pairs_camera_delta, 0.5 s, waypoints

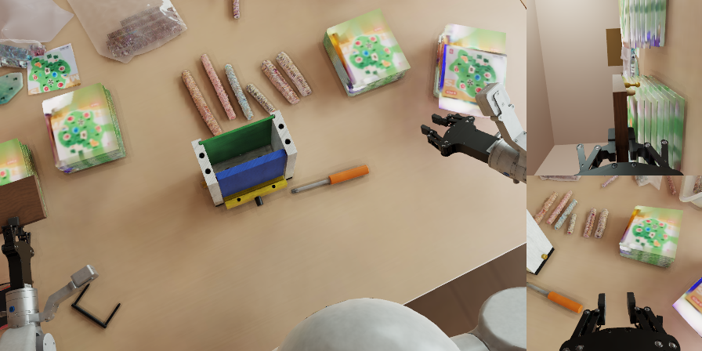R 330 -96 1003, -60 -41 69, 72 -65 23, 26. L -504 101 1059, -22 -93 28, 0 29 96, 14. Camera 1126, 0 -28 -96

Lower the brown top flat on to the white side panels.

R: position x=-115 y=+98 z=+4 rotation rx=-6.7 ry=-20.8 rz=-21.1 grip=+3 | L: position x=+113 y=-16 z=-91 rotation rx=-19.9 ry=+24.8 rz=+3.6 grip=-14
